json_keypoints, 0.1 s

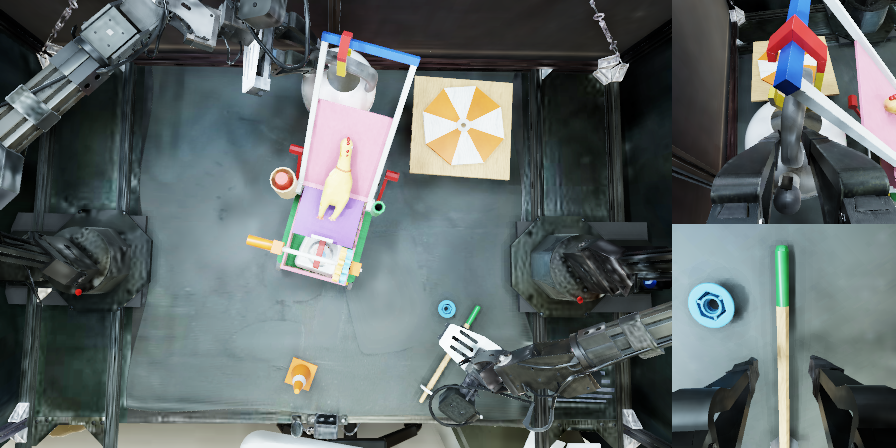R -154 -260 43, -4 2 -100, -56 -83 1, 36. L 297 21 282, -6 -88 -47, -99 9 -5, 13. Camera 11 3 855, 8 -1 -100, 1 -100 2
{"right": {"points": [-149.8, -262.0, 162.4, -138.5, -236.7, 42.4, -169.7, -283.1, 42.7]}, "left": {"points": [304.0, 126.8, 338.4, 280.6, 22.5, 281.6, 313.1, 19.5, 283.1]}}

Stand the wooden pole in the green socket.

{"right": {"points": [-149.8, -261.9, 162.4, -138.7, -236.8, 42.4, -169.6, -282.9, 42.7]}, "left": {"points": [305.2, 126.8, 321.5, 288.6, 19.4, 269.6, 308.6, 18.0, 270.0]}}
